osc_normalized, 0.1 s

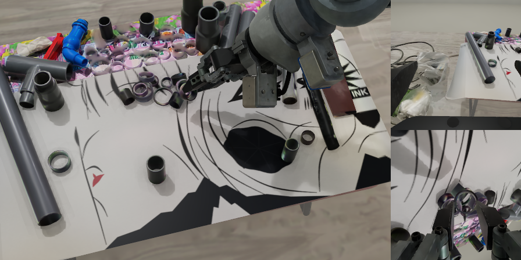R 574 -88 58, 39 46 -80, 9 84 53, 25. L 415 320 217, 91 -28 -30, -29 -96 2, 101. Camera 221 154 705, 39 -27 -88, -57 -82 0

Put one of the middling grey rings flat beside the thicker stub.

[-0.001, -0.003, -0.013, 0.000, 0.000, 0.000, 0.58, 0.000, 0.000, 0.000, 0.000, 0.000, 0.000, -1.00]
